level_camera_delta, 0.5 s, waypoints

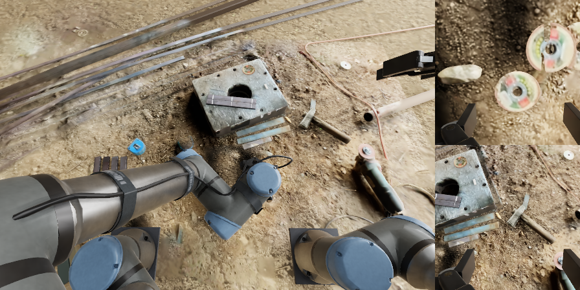R 381 335 297, 0 89 46, 100 -1 2, 88. L 106 754 103, 0 100 0, 100 0 -10, 87. Camera 813, 0 92 38, 100 0 0

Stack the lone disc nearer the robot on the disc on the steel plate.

R500500500 L501544502493500503501
